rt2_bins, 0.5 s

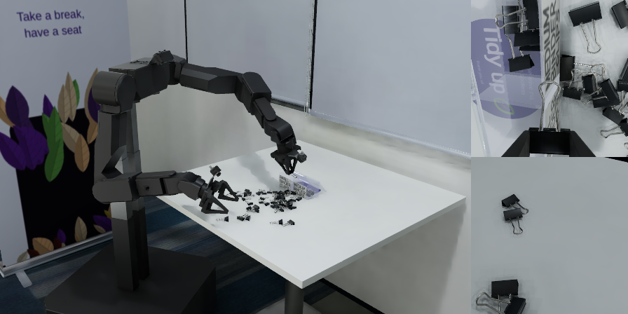R 447 -230 69, 94 0 -34, 0 -100 0, 99. L 576 70 99, 15 24 -96, -55 -78 -28, 24. Camera 987 -1670 802, -32 88 -34, 94 34 0

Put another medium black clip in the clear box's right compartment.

0 128 128 128 128 128 128 2 140 136 125 138 125 131 206
